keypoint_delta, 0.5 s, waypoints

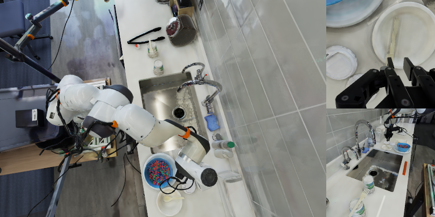R 180 972 -111, 0 100 1, 40 -1 92, 24. Camera 1244, 0 97 25, 100 0 0

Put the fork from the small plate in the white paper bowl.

R497583505496500503500501490
